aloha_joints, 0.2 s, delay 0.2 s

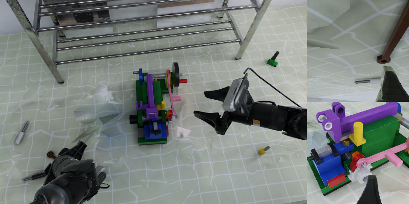R joints 4 98 -41 -71 -48 38, 367 -117 119, 54 72 -42, 81 -59 2, 60. L joints -30 92 -35 59 47 51, 283 290 47, 41 50 -76, -76 65 1, 26. Camera 92 59 676, 47 -7 -88, -14 -99 0
[-0.531, 1.605, -0.616, 1.032, 0.825, 0.885, 0.25, 0.069, 1.707, -0.712, -1.240, -0.839, 0.661, 0.59]

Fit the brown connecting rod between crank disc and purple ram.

[-0.497, 1.671, -0.595, 1.134, 0.748, 0.783, 0.24, 0.069, 1.707, -0.712, -1.240, -0.839, 0.661, 0.59]
